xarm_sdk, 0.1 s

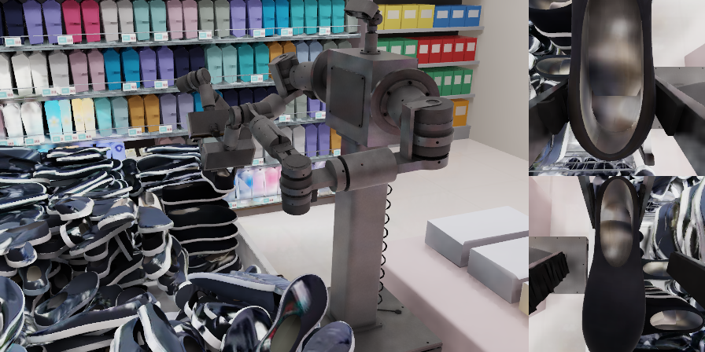R 482 -61 482, 0 48 -88, 100 0 0, 91. L 481 13 430, -1 -51 -86, -100 1 0, 55. Camera 943 1675 1068, -32 -88 -34, -94 34 0
right.set_servo_cartesian([482.1, -61.4, 481.9, -179.9, -28.7, 89.9])
right.set_gripper_position(803)
left.set_servo_cartesian([480.5, 13.2, 429.8, 179.8, -31.0, -90.4])
left.set_gripper_position(488)

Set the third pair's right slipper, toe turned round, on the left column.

right.set_servo_cartesian([482.1, -57.5, 472.0, -179.9, -28.7, 89.7])
right.set_gripper_position(800)
left.set_servo_cartesian([480.6, 13.1, 429.7, 179.8, -31.0, -90.5])
left.set_gripper_position(131)
